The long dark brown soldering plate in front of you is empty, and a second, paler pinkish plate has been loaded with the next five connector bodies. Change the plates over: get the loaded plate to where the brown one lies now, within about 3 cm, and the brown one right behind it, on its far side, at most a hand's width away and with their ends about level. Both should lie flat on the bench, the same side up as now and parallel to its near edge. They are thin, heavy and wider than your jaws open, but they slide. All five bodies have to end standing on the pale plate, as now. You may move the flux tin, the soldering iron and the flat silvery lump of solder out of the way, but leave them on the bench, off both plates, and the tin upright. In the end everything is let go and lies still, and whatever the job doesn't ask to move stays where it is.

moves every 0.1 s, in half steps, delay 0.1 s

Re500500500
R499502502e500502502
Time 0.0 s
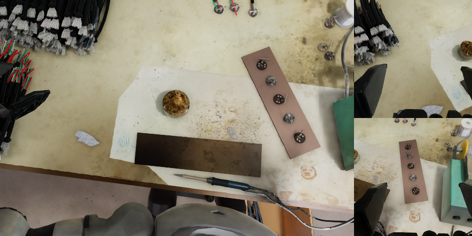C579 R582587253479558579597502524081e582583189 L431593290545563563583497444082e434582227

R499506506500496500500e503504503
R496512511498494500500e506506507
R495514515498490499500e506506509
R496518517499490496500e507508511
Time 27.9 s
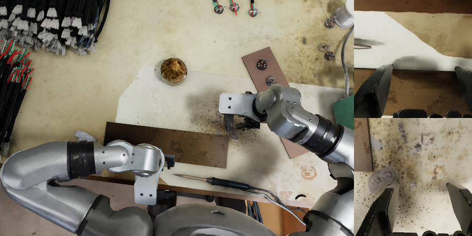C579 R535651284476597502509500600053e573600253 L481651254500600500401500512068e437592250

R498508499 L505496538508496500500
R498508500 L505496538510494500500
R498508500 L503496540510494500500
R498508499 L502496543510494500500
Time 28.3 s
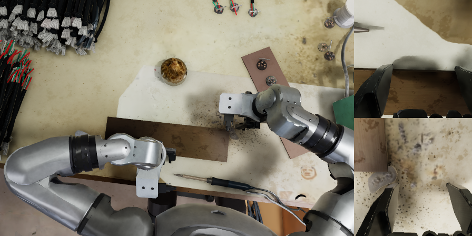C579 R535651284476597502509500600053e573600253 L482651257500600502401500512068e438592251

R498508499 L502496543508494500500
R498508499 L501496541508494500500
R498508500 L501496541506494501500
R498508500 L501496541508492500500
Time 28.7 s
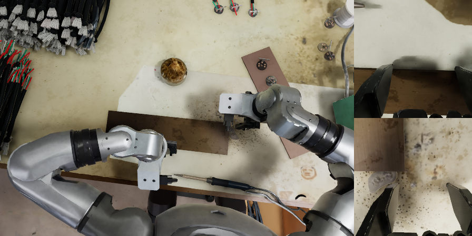C579 R535651284476597502509500600053e573600253 L483651262501600503401500511068e439592253

R498508500 L501496541508492500500
R498508499 L501496539508494500500
R498508499 L501496541506494501500
R498508499 L501496541506494501500
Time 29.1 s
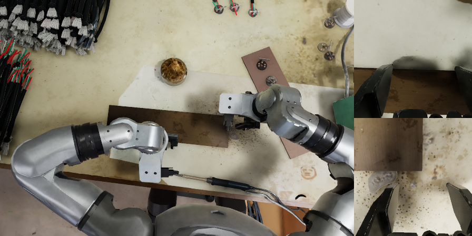C579 R535651284476597502509500600053e573600253 L483651266501600505401501510068e440593254

R498508500 L499498539506494501500
R498508500 L499498539504494501500
R498508500 L499498539504494501500
R498508499 L499498539504494501500
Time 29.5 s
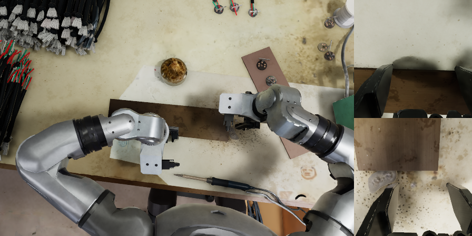C579 R535651284476597502509500600053e573600253 L483651270501600505400501510068e441593256

R498508499 L500500500500500500500
R498508499 L500500500500500500500
R498508500 L496500484
R498508500 L501500487
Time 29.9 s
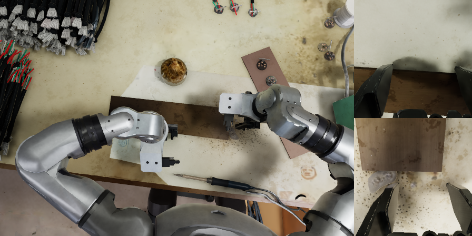C579 R535651284476597502509500600053e573600253 L483651271501600506400500508068e441593256

R498508500 L502500489
R498508499 L501500496
R498508499 L501500496
R498508499 L502498501498502500500
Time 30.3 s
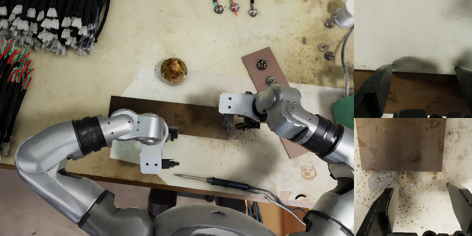C579 R535651284476597502509500600053e573600253 L483651271501600506400500509068e441593256

R498508500 L503496505496500501500
R498508500 L503494514
R498508500 L504494518
R498508499 L505494523
R498508500 L504494528
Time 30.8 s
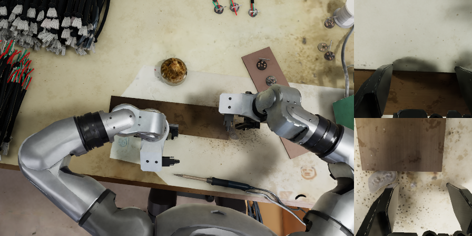C579 R535651284476597502509500600053e573600253 L483651272500600503401500511068e442593257

R498508500 L505494532
R498508499 L506494534504496499500
R498508499 L503494530504494499500
R498508500 L502494524504494501500
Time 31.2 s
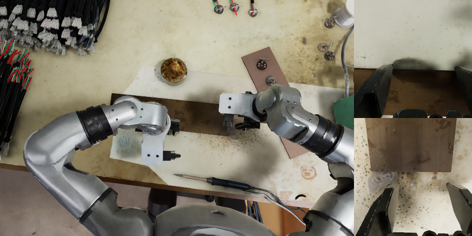C579 R535651284476597502509500600053e573600253 L484651274500600501401500512068e444593259

R493504497500502498500 L501486514506496501500
R486502495 L500480508506496501500
R480500494 L493458504506492499500
R474500496 L490438500503490497500
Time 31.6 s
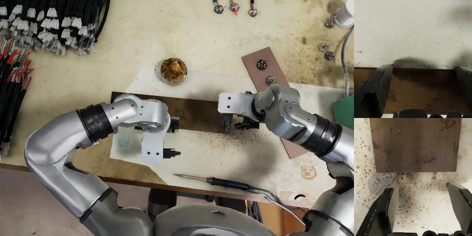C579 R535651284478597503512500599053e572600253 L483650275498600502400498509068e444593259

R470500497499498504500 L473444506501478496500
R500500500500500500500 L500500500500500500500
R500500500500500500500 L500500500500500500500
R518500498 L505496503
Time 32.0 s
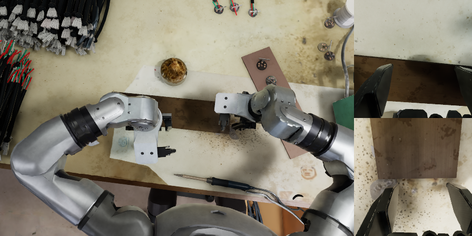C579 R534651284478598503513500599053e571601254 L480646275497600501400497504068e441590255

R504500499 L496484507504496499500
L505490505
L505490505
L507490504
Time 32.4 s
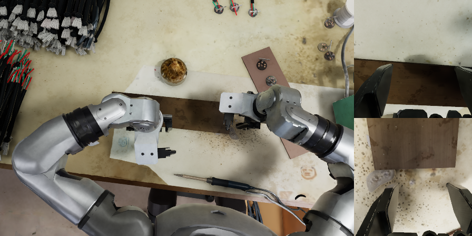C579 R536651284478598504513499599053e573600253 L479646275496600501400496503068e441591256

L508490506
L505492505
L505494503
L503496503
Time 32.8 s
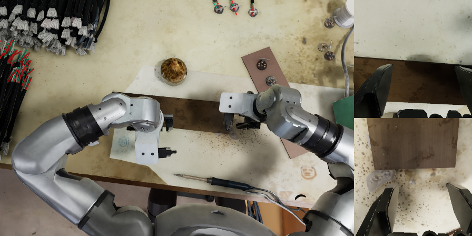C579 R536651284478598504513499599053e573600253 L480645275497600502400497504068e441590256

hold
hold
hold
R497492497500498502500 L483494506500486498484
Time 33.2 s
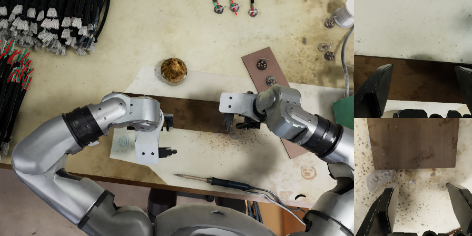C579 R536651284479598504513499599053e573600253 L480644275497600502400497504068e441590255

R496482493499498504500 L463488511500474498484
R491486490500494508500 L431478520499452496492
R489490490501494512500 L412472527499438496500
R490498494502494510500 L394474531499428494500
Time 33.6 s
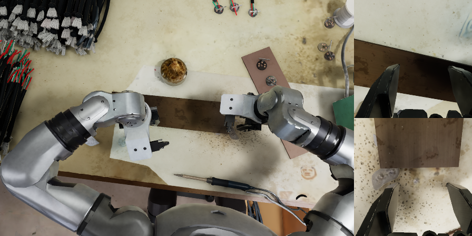C579 R536651283478597503512500599053e573600252 L474642277498600502401498488053e439589252

R494500499503498505500 L392478529499426494500
R495496503 L382490530500422500500
R497496503 L378500531501422506500
R497496503 L370512532504420509500
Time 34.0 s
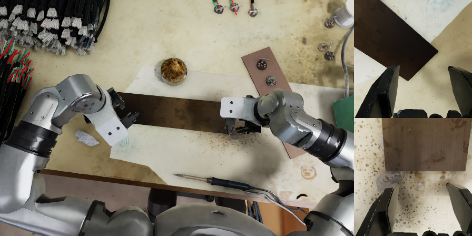C579 R535651281474597502509500600053e574601251 L452638284499600503419501441053e435588243

R497496503 L366518533505420511500
R497496503 L364522532505420513500
R499496502 L366522531505420513500
R498496500 L381520526505430513500
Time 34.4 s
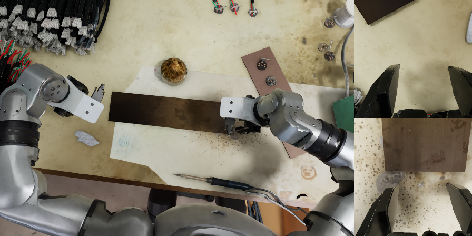C579 R534651281474597502509500600053e574601251 L431640291492600504455500411053e435590245

R498496500 L393516519503440512500
R499496502 L422510510502456508500
R501496504 L441504502501468506500
R500496502 L461500493501482504500
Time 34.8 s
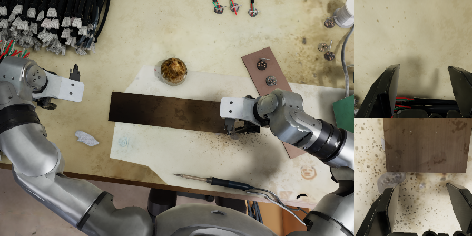C579 R534651281473596502509501600053e574601251 L417643296486599503483500401053e439594254

L477500491500490502500
L485498489
L492502492
L492502492
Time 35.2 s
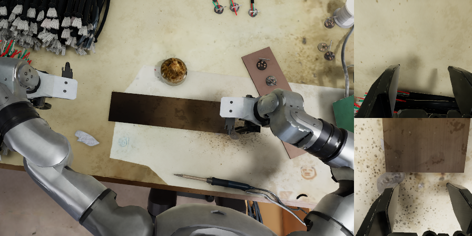C579 R534651282473596502509500600053e574601251 L413643296485599503491502400053e442597257

L492504494
L494502493
L495502495
L497500497
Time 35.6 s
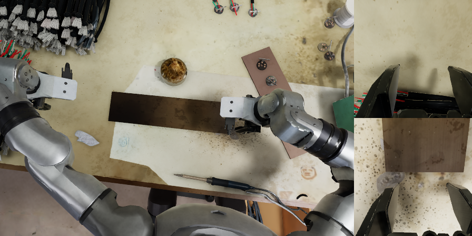C579 R534651282473596503509500600053e574601251 L413643296485599502491501400053e442597257

L497500497
hold
hold
hold
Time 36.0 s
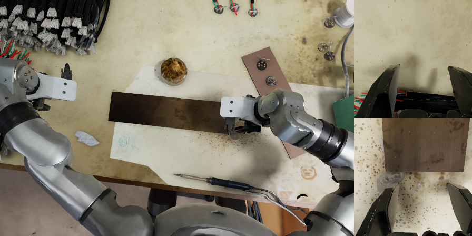C579 R534651282473596503510500600053e574601251 L413643295485599502491500400053e442597257

hold
hold
R494500501
R488500503
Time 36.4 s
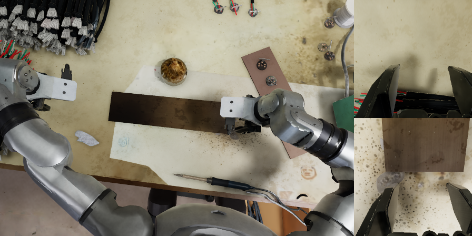C579 R534651282473596503510500600053e574601251 L412643295485599501491500400053e441597257

R482500502
R482500502
R480500503499500502500
R480500503
